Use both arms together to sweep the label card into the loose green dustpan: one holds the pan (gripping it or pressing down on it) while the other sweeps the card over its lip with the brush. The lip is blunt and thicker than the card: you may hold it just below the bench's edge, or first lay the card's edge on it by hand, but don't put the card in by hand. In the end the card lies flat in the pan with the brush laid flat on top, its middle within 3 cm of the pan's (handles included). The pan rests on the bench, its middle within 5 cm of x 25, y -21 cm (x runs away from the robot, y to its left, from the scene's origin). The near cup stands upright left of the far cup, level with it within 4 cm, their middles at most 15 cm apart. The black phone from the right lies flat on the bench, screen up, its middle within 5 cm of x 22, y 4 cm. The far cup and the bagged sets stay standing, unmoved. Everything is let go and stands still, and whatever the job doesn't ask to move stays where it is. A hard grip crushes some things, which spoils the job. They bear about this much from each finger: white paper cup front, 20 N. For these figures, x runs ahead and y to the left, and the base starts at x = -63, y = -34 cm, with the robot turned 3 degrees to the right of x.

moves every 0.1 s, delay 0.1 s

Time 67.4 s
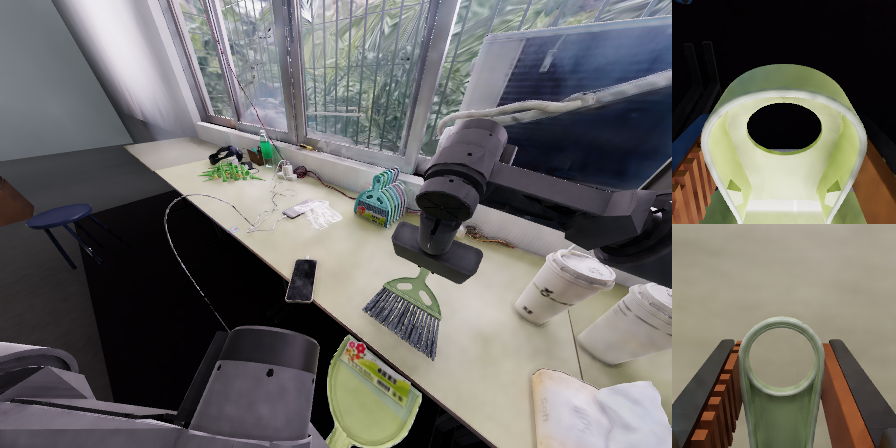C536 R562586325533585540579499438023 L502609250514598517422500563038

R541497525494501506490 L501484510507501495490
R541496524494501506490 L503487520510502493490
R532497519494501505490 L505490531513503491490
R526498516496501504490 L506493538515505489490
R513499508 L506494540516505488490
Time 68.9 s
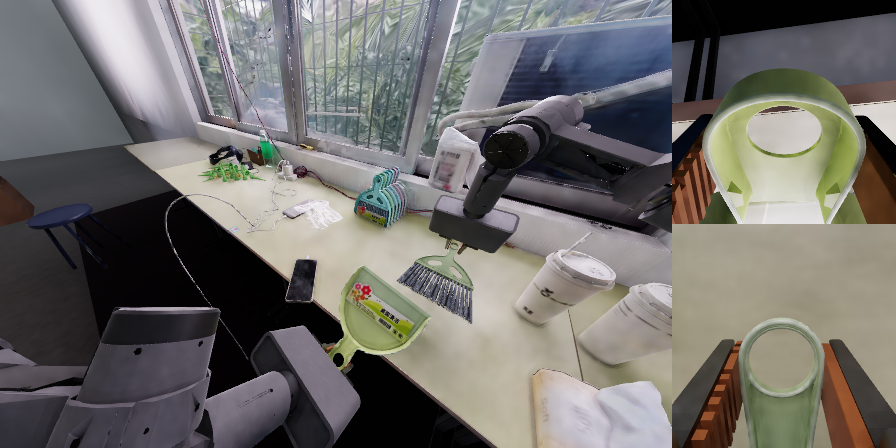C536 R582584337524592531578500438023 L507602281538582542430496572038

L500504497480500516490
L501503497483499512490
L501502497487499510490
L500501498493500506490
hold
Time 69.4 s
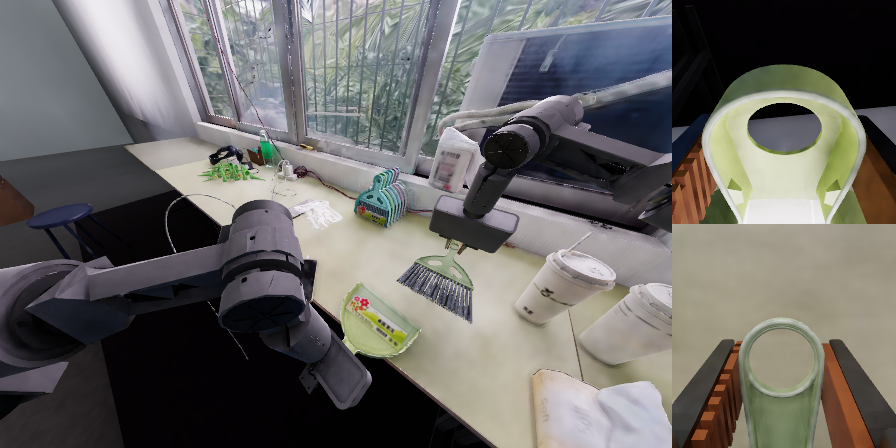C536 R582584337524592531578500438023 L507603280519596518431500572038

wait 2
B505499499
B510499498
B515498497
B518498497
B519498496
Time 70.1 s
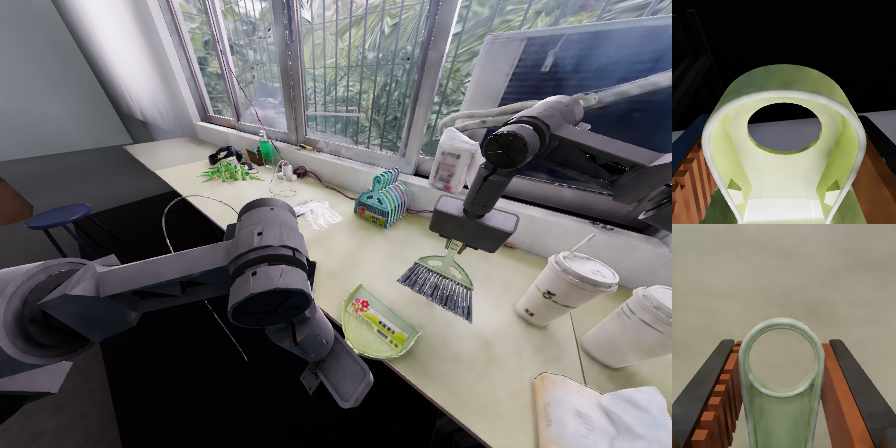C536 R582584337524592531578500438023 L507603280519596518431500572038

B519498497
B518498496
B518498496
B518498496
B519498495
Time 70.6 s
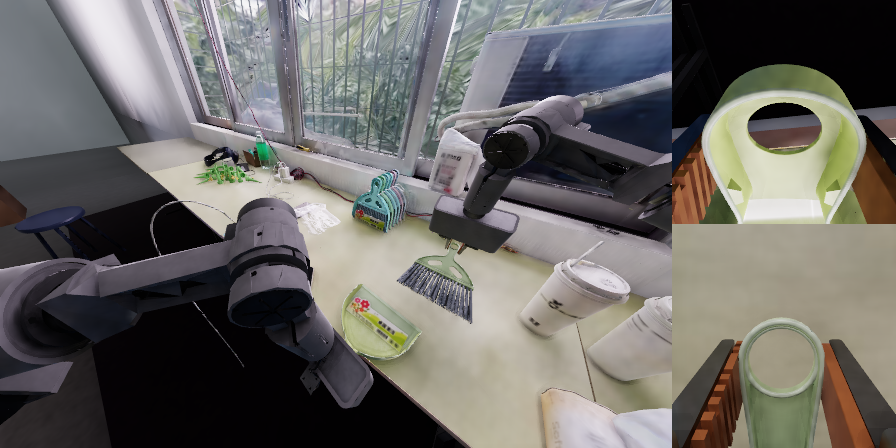C536 R582584337524592531578500438023 L507603280519596518431500572038

B519498495
B519498495
B519498496
B519498496
B519498496
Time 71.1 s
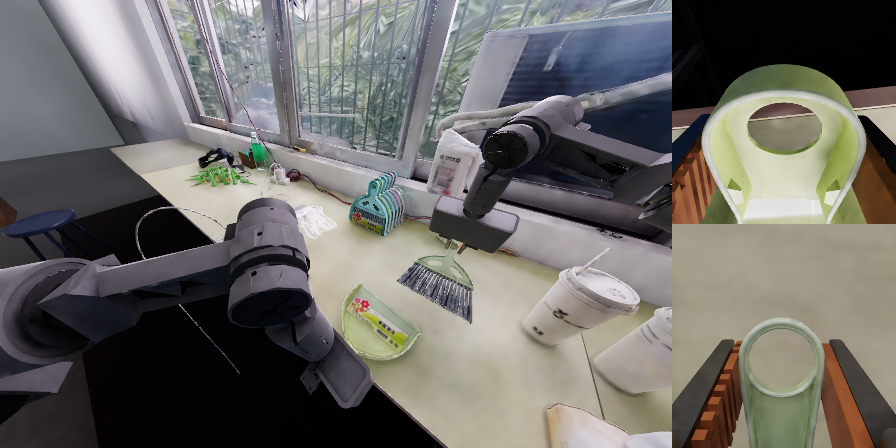C536 R582584337524592531578500438023 L507603280519596518431500572038

B518498495
B518498495
B518498496
B519498496
B519498496
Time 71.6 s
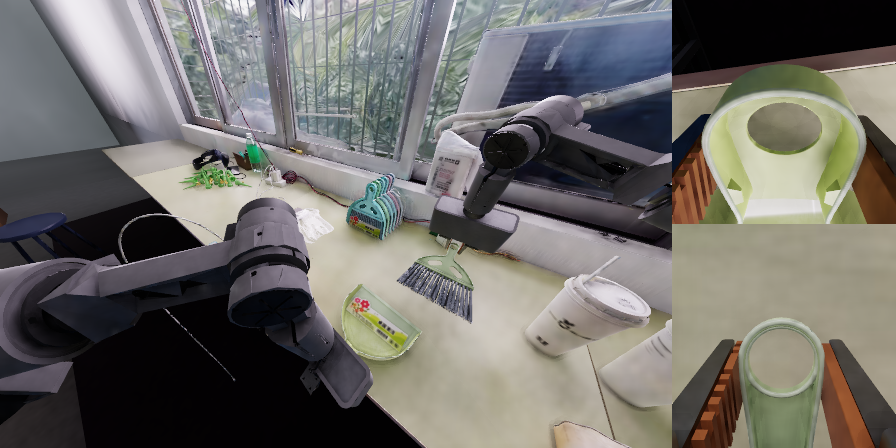C536 R582584337524592531578500438023 L507603280519596518431500572038

B519498496
B519498495
B518498495
B518498496
B518498496
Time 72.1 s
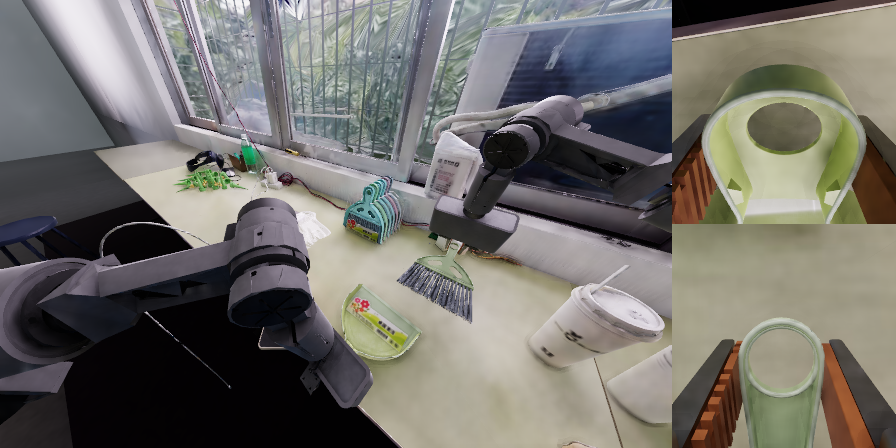C536 R582584337524592531578500438023 L507603280519596518431500572038

B519499496
B519499496
B514499496
B509499497
hold
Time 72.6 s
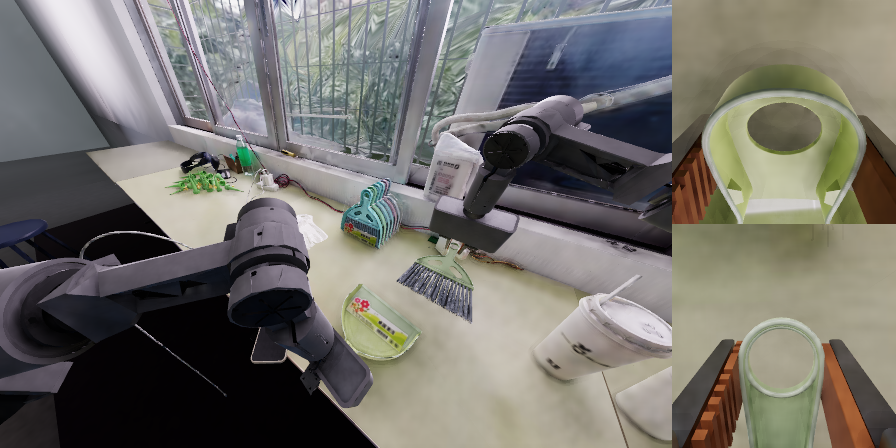C536 R582584337524592531578500438023 L507603280519596518431500572038

hold
hold
hold
R491502494499490500490 L501507500
R482503488498480500490 L501513500500501499490
R475504483498470500490 L500516500
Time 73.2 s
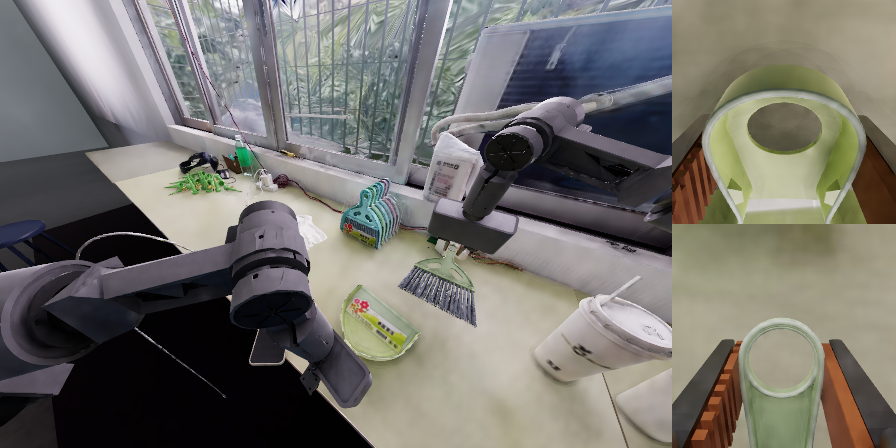C536 R578585334520593532587499450023 L507605280519596518431500572038

R469505479498464500490 L500518501
R468506477498462500490 L501513500500500500514
R468506476497462500490 L501506500500500500509
R468505476497462501490 L500502500500500500513
R467505477497462501490
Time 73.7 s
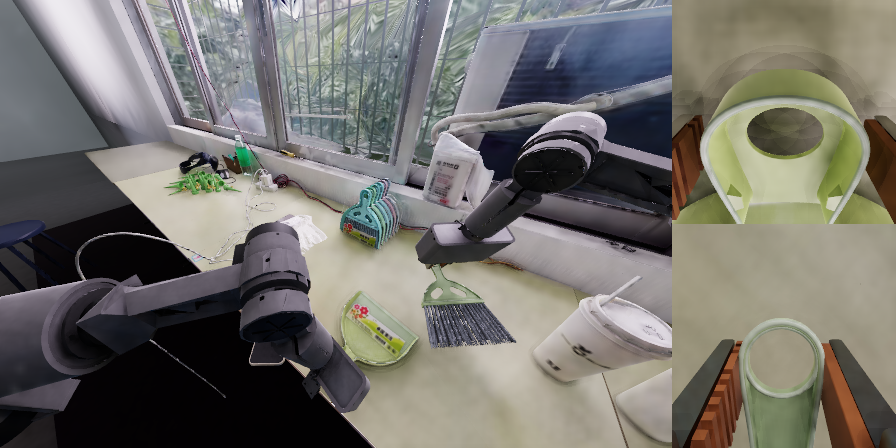C536 R559588321493594533596498528023 L507611280520596518431501573053

R467506476498462500490 L500492500
R466506476498463500490 L500484500
R467506476498463500490 L492476498498495500500
R467506476498462499490 L484472495496489500500
R466506475498462498490 L465475491492477501500
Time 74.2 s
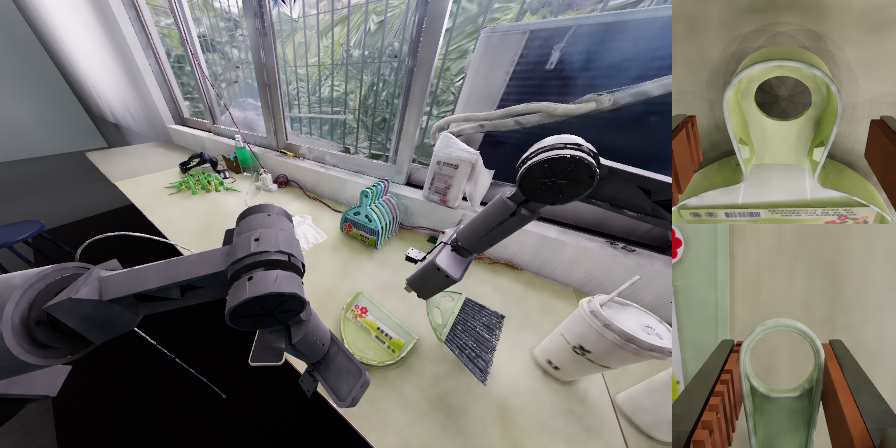C536 R542591309475595517553498585023 L501601278517597516422504562054

R465506475499462498490 L448480487487466502500
R466506475499462498490 L440490489487463504480
R466506475499462498490 L439499492487463506480
R465506474499462498490 L449503493490470507493
R465506474499462498490 L459503493493477507500
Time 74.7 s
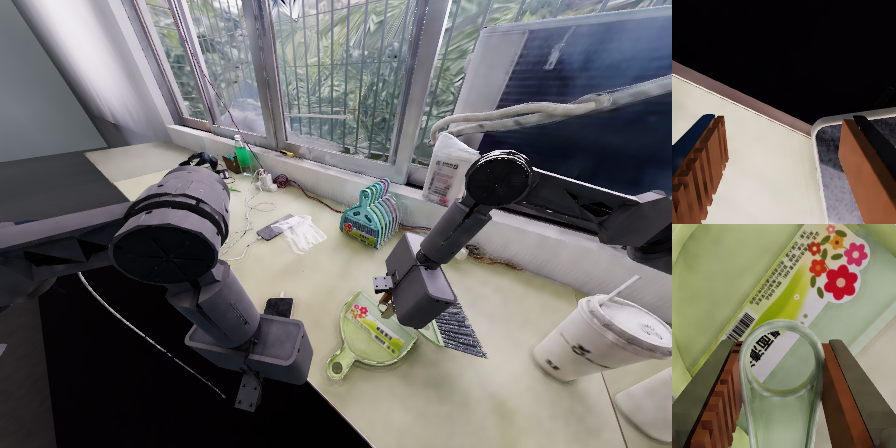C536 R526593297474596499490498599023 L475597273504600502400504507036

R465506474500461497490 L479502496497488504500
R466506474500462497490 L495501500
R471505478499469498490
R477504482499475498490
R487503490500487499490
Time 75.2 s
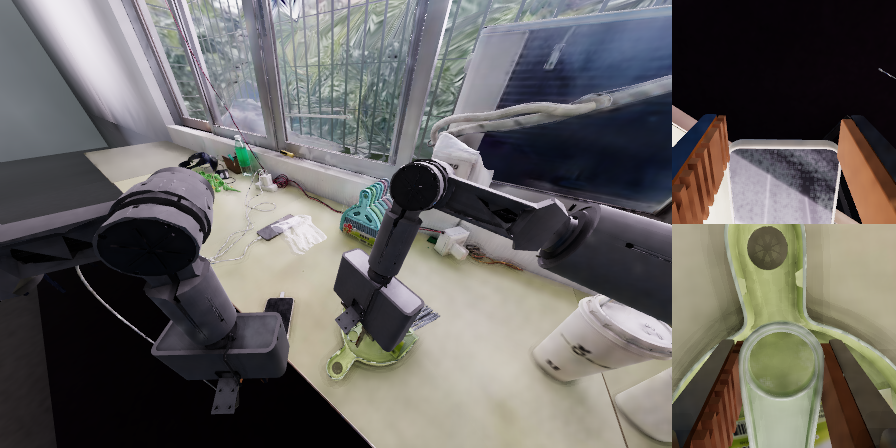C536 R511596285483597485433500574023 L470598272500600499400500497036

R495501496
hold
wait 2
R498503497499500502490 L500509501
R496506495497500503490 L500518503
R493510492495500505490 L500526505
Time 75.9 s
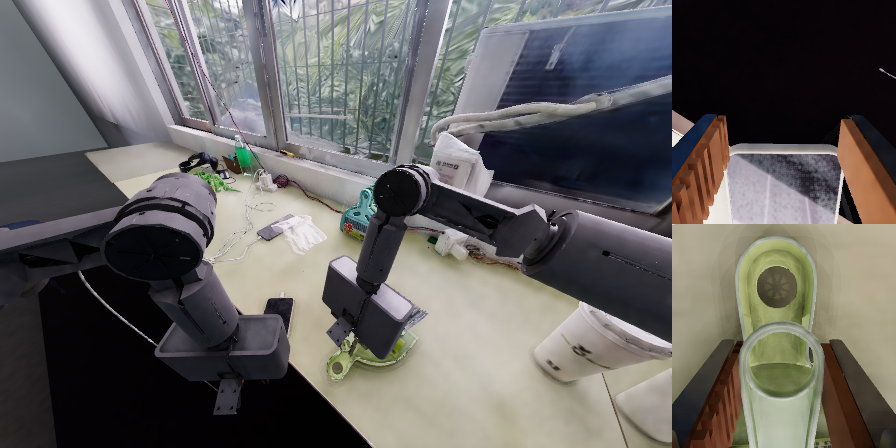C536 R508598282481596481431500572023 L470603273500600499400500497036

R491512490495500506490 L500532506
R494512493496500504490 L499524507
R496512495 L499513509
R497509497 L500505516
R499507498 L500501522
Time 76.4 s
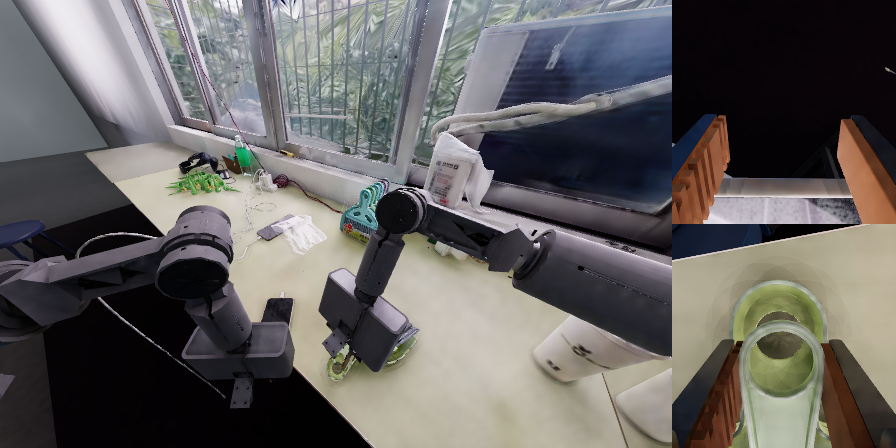C536 R506603280476594477431500572023 L470611279500600499400500497036

R499504499 L500500527
L500500530
L499500531
L499500531
L500500531
